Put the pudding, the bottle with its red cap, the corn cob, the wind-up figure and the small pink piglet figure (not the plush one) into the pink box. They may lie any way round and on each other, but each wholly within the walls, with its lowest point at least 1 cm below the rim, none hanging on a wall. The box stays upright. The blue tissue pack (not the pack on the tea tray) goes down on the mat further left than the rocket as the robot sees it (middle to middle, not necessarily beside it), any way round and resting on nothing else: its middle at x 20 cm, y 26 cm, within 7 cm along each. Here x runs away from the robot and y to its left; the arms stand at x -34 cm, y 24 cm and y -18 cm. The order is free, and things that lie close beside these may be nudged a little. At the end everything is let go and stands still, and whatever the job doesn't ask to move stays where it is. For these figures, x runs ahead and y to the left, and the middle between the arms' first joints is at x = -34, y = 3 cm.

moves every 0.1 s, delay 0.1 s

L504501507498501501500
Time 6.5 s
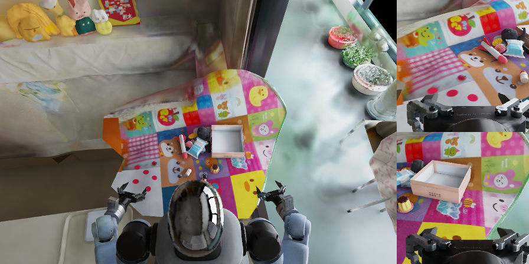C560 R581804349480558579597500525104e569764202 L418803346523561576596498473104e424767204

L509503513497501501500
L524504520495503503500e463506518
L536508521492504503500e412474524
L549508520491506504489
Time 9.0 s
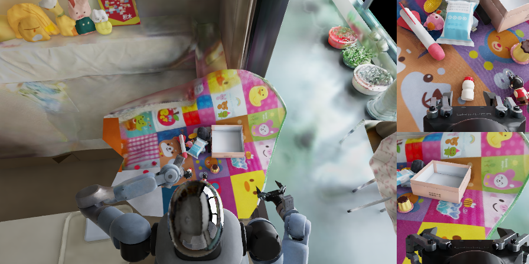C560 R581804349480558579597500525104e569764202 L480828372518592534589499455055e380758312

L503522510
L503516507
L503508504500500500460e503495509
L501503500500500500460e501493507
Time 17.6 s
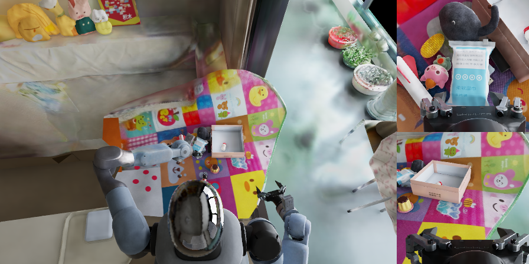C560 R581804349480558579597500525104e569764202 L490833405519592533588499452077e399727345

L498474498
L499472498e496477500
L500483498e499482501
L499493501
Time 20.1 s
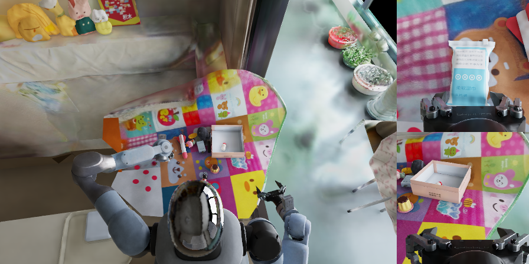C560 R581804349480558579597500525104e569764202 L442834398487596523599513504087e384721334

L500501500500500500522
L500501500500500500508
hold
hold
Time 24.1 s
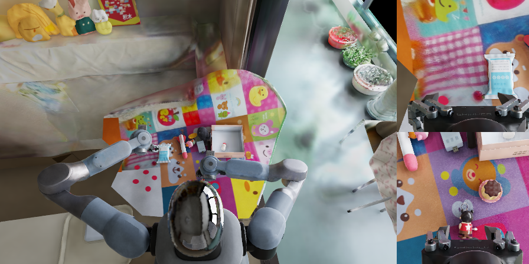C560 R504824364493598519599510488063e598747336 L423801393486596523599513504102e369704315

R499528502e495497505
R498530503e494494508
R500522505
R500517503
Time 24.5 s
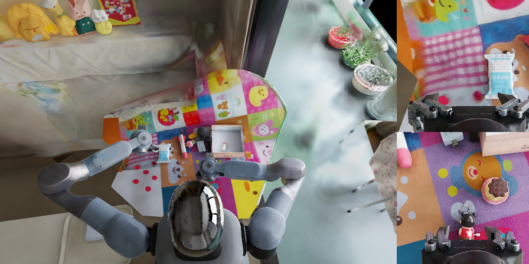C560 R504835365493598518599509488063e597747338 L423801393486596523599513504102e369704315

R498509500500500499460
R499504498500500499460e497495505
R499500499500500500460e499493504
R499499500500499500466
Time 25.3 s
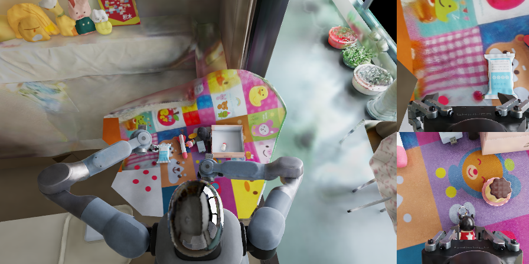C560 R504837365494598518599508488027e596745339 L423801393486596523599513504102e369704315

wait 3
R500492500
R501483501
R505467510
R510458515e510468505
R519453528503501499490e515461503
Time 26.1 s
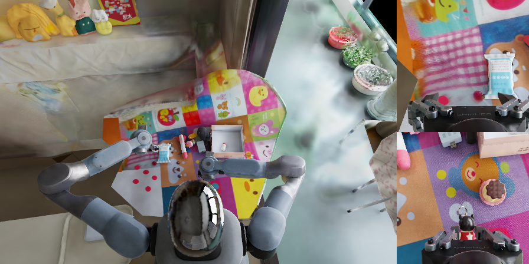C560 R506827366494598517599508487027e598740339 L423801393486596523599513504102e369704315

R527452537504501498490
R535459544504502498490
R538465549504503498490
R542474551503503498490
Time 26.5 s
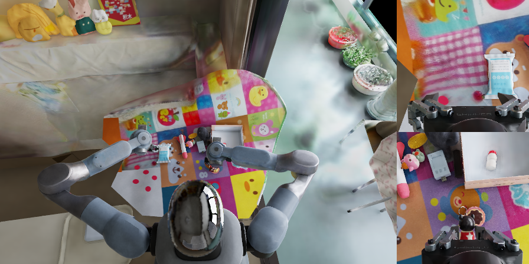C560 R518811381497598521599505487027e605728338 L423801393486596523599513504102e369704315

R542479553503503498490
R544488553503504499490
R543493553503503499490e508487494
R542506548502503498490e503492498
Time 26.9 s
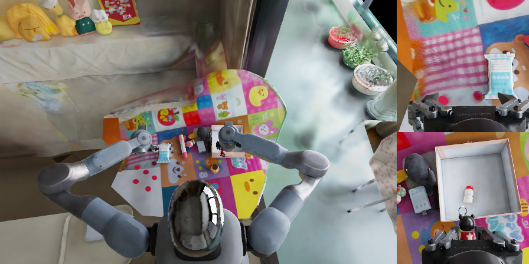C560 R534806401500597524599504485027e609724335 L423801393486596523599513504102e369704315

R539517544502503498490
R528534529501503498490
R519544518501503498490
R508546506
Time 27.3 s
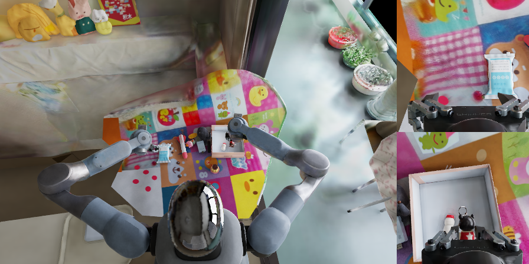C560 R545817415503596527599502483027e609725335 L423801393486596523599513504102e369704315

R506542503500502499490
R503534501
R502528499
R502519501
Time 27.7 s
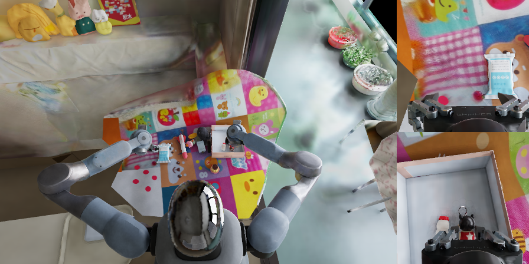C560 R547831415504596527598501482027e607731335 L423801393486596523599513504102e369704315

R501515501
R501507501500500500515
R502503500500500500515
R501500502500500500513
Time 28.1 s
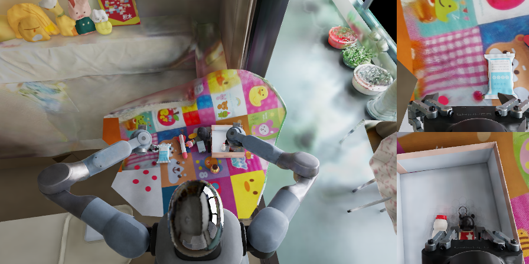C560 R547835415504596527598501482038e606733336 L423801393486596523599513504102e369704315

R501500501500501500505
hold
hold
hold
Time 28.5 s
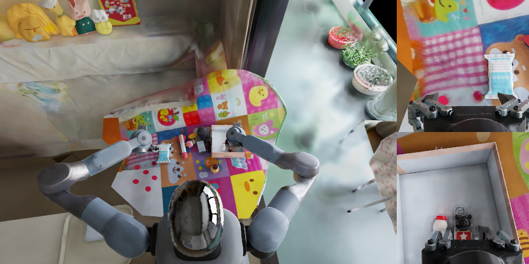C560 R547835415505596527598501481041e606733336 L423801393486596523599513504102e369704315

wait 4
R500492500
R500483499
R497467497
R494457493501498500500
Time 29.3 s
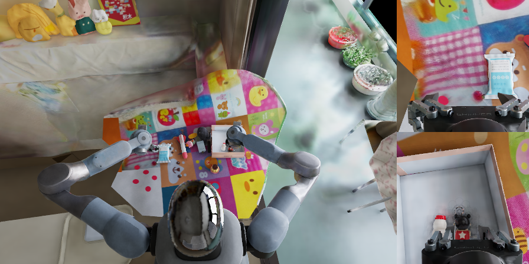C560 R547829414505596526598500480041e607730335 L423801393486596523599513504102e369704315

R484453482501495500506
R477455471500494500506
R466470459500493501515
R461483453501493501513
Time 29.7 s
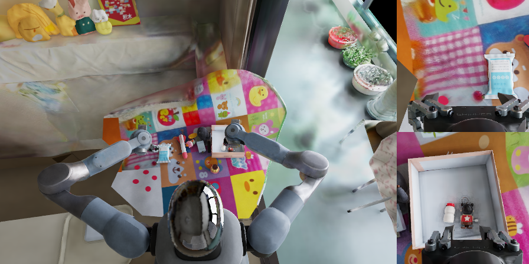C560 R540813404504596527599500485049e609725334 L423801393486596523599513504102e369704315

R459501447500492500519
R459511447499492500513
R465520453498493500510
R471521462499494500505
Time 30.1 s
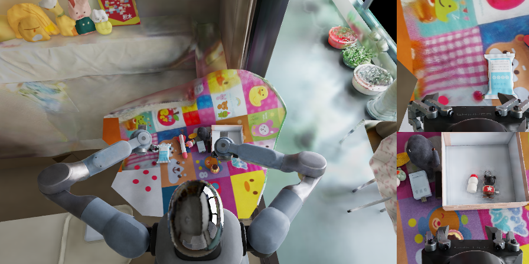C560 R524816385501596527600501494067e607726336 L423801393486596523599513504102e369704315

R482519476499496500500e490500508
R488517484499496500500e492495508
R497507496
R499502498
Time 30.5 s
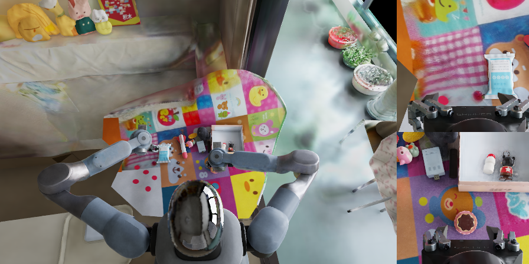C560 R519822378500597526600500498069e604728338 L423801393486596523599513504102e369704315

hold
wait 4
R499509502
R498519504
R500528505
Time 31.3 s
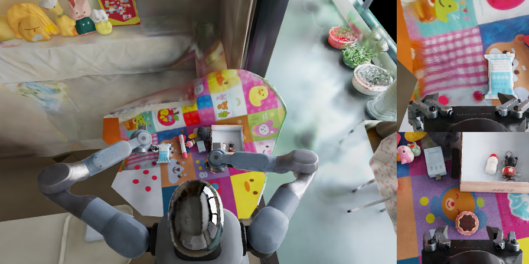C560 R518826379499596527600501500069e603729339 L423801393486596523599513504102e369704315

R501530506
R502524505
R501518503e494501504
R501509502500501500460e496497504
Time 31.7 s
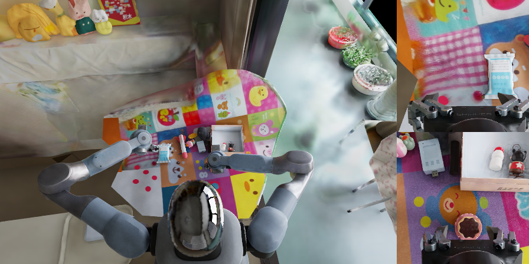C560 R518834381499597526600501499069e601732340 L423801393486596523599513504102e369704315

R501503501500501500460
R500500501500500500460
R501500501500500500460
R501500501500500500463
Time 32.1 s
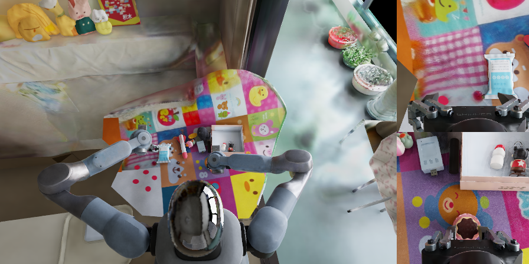C560 R518835381500597526600501499038e601731340 L423801393486596523599513504102e369704315

R501500501500500500463
R501500501500500500463
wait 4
R500492500
R500484501
R499469505504495502490
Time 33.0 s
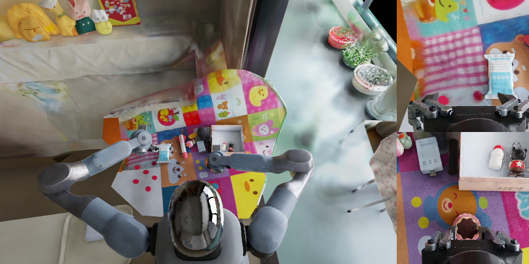C560 R519831382499596527600501500038e604728339 L423801393486596523599513504102e369704315

R498460508506491503490
R499459512508485504490
R498461516510480504490
R503466520509479502490
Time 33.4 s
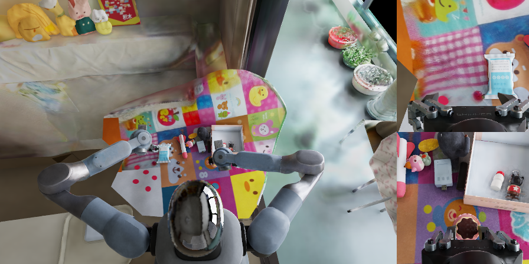C560 R519817387489593535598504520038e609722334 L423801393486596523599513504102e369704315

R502468524509478501490
R505474531507478500490
R507478536505478498490
R509485543504479497490
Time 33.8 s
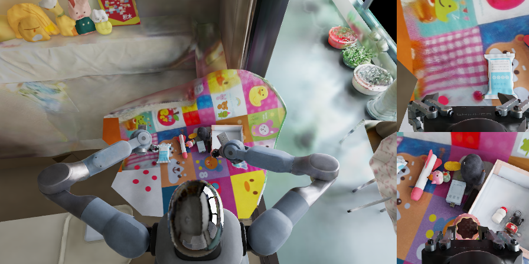C560 R519807398476589538585500553038e614713330 L423801393486596523599513504102e369704315

R509490546503479496490e481444516
R514500547503479494490e476458519
R515506548504479495490
R513518542500480494490
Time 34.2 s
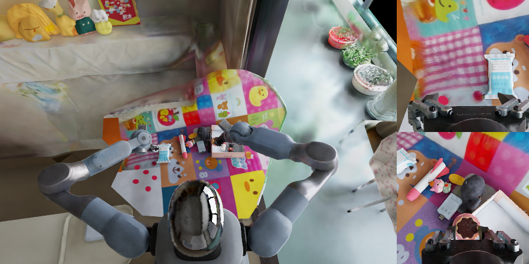C560 R521806415468589532562494578038e606701336 L423801393486596523599513504102e369704315

R511523538498480493490
R508527534496480493490e451494533
R511533529494481492490e447503533
R511535524495482493490
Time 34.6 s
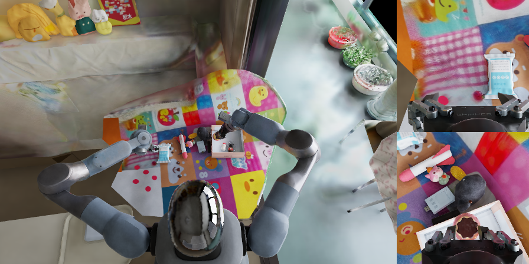C560 R523817426469594515533496594038e591701347 L423801393486596523599513504102e369704315

R508536520495484495490
R507535512496492496490
R504529509498498497490
R503521503
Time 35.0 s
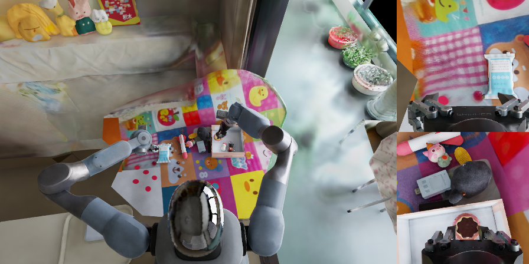C560 R525829432472596506519500598038e577709354 L423801393486596523599513504102e369704315

R500516501
R499508500500500500518
R498504500500500500518e501507500
R498502500500500500516e501505500
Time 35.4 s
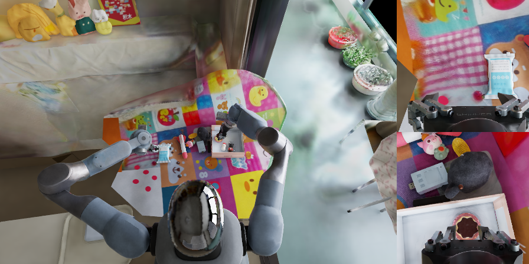C560 R525833432473596506519499598051e575713355 L423801393486596523599513504102e369704315

R497502499499500501506
R499501499
R498501499
R498501498
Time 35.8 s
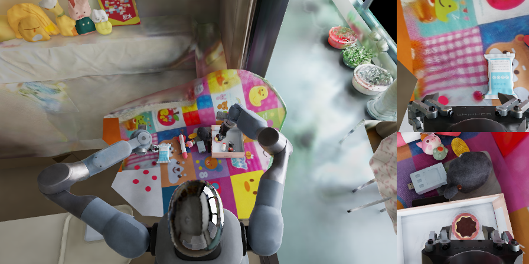C560 R525833432473596505519500598054e575713355 L423801393486596523599513504102e369704315

R498501499
R499501499
hold
hold
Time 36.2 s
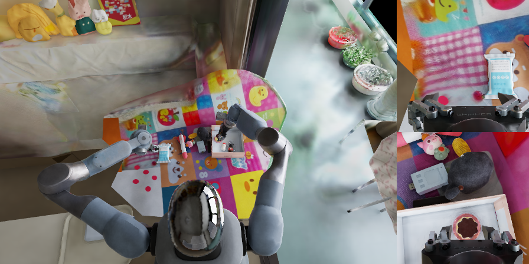C560 R525833431473596505519501598054e576712355 L423801393486596523599513504102e369704315

hold
R500491500
R501482501
R500465502501498500500
R498454501501497500500
R486453498502492500500
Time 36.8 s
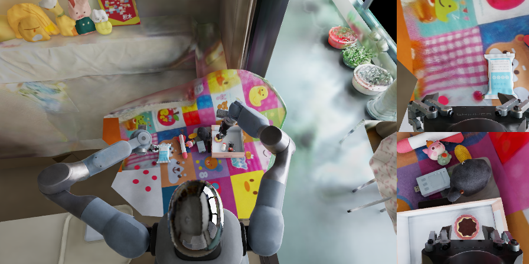C560 R524819432473596504515500599054e577706354 L423801393486596523599513504102e369704315

R475458494503488499500e501480497
R455473486502485500506e492490501
R440485482502484501506
R435502479503482500509
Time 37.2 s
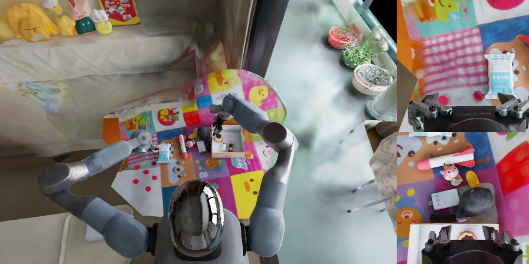C560 R506810427473596502494496600060e572702355 L423801393486596523599513504102e369704315

R435510481503481500507
R447522484502483500506e473526509
R457529488502486500500e477534508
R473528493501491501500
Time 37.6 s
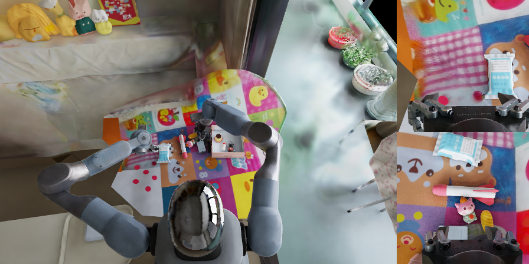C560 R485819420473596499471492595066e562707358 L423801393486596523599513504102e369704315

R483523496501493500500
R496512503
R500505502e499508500
R501500502e502505500
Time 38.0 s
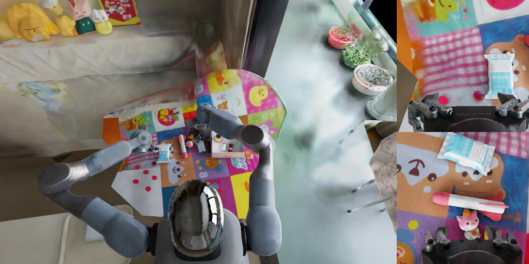C560 R483823420473596499466491594066e559712359 L423801393486596523599513504102e369704315

hold
hold
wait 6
R499510500
R497520500
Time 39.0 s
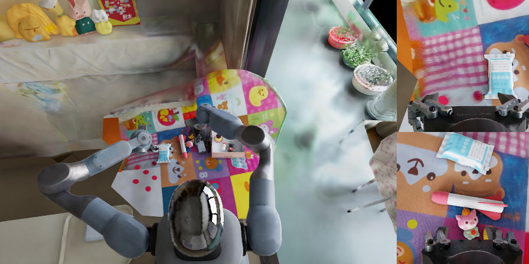C560 R483826420473596499467492594066e558716359 L423801393486596523599513504102e369704315

R493528499
R491529499e490529499
R493523500e494526499
R492516499
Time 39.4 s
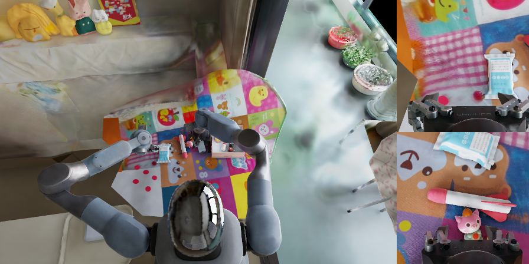C560 R481835420473596499467492594066e556722359 L423801393486596523599513504102e369704315

R495506501500500501460
R497501501500500501460
R498499501500500500460
R498499501500500500460
